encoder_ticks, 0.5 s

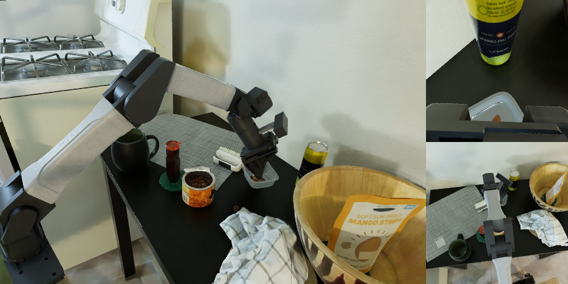R joints -8 145 120 -38 29 43, 549 -136 28, 33 -53 -78, -85 -53 0, 20. Camera 1 -464 503, 62 59 -52, 71 -70 6
1954,3698,3418,1612,2375,2536,20

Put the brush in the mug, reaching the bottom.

1954,3680,3410,1620,2380,2533,20
